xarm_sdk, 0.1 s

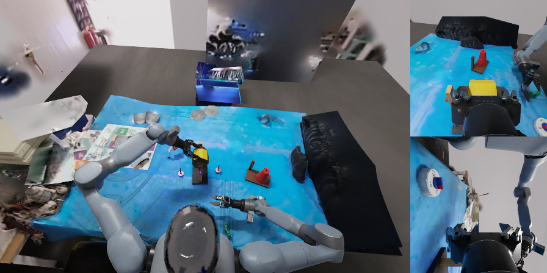R 322 -63 171, 9 100 0, 0 0 100, 88. L 551 18 308, 3 -78 -63, -99 -9 6, 72. Camera -56 -20 1242, 62 1 -79, 6 -100 3
right.set_servo_cartesian([322.3, -62.9, 171.0, 89.8, 0.2, 174.6])
right.set_gripper_position(722)
left.set_servo_cartesian([550.6, 18.2, 307.9, 174.2, -50.9, -80.3])
left.set_gripper_position(589)

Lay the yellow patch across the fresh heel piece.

right.set_servo_cartesian([322.2, -62.8, 171.0, 89.8, 0.1, 174.6])
right.set_gripper_position(726)
left.set_servo_cartesian([555.9, 20.7, 304.4, 176.5, -50.0, -82.5])
left.set_gripper_position(491)
